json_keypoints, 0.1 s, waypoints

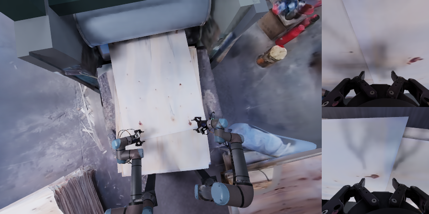R 663 -262 137, 6 65 -76, -100 4 -5, 88. L 654 229 139, -3 -64 -77, 99 -11 5, 88. Camera 778 36 1390, 10 -2 -99, -21 -98 0
{"right": {"points": [656.2, -339.7, 228.1, 716.9, -264.2, 139.3, 609.5, -260.2, 134.4]}, "left": {"points": [657.8, 306.2, 230.4, 707.4, 222.9, 141.5, 600.6, 235.1, 135.6]}}

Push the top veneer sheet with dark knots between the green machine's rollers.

{"right": {"points": [649.4, -336.9, 243.2, 710.4, -261.4, 154.5, 603.0, -257.2, 149.4]}, "left": {"points": [651.2, 303.4, 244.7, 700.5, 220.1, 155.7, 593.8, 232.7, 149.9]}}
